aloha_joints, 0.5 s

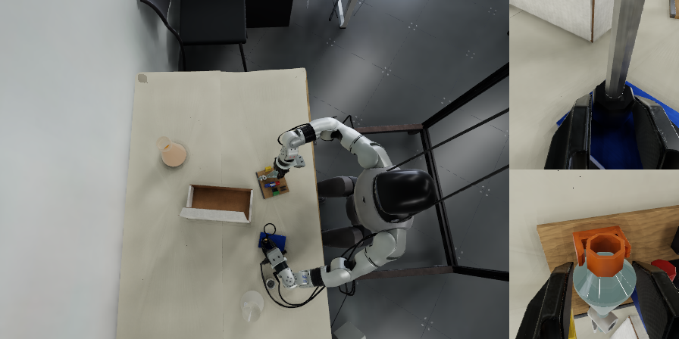R joints -53 -59 36 16 -74 -71 28, 296 -174 23, 21 23 -95, -15 97 20, 38. L joints -52 33 -38 66 -38 -21 -57, 375 95 21, 38 -85 -36, -91 -41 1, 25. Camera 417 89 1143, -2 -25 -97, -100 10 0
[-0.905, 0.578, -0.663, 1.146, -0.667, -0.362, -1.000, 0.29, -0.928, -1.024, 0.627, 0.273, -1.289, -1.240, 0.495, 0.45]

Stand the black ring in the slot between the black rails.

[-0.905, 0.579, -0.664, 1.142, -0.667, -0.357, -0.998, 0.09, -0.931, -1.024, 0.629, 0.272, -1.307, -1.245, 0.476, 0.63]
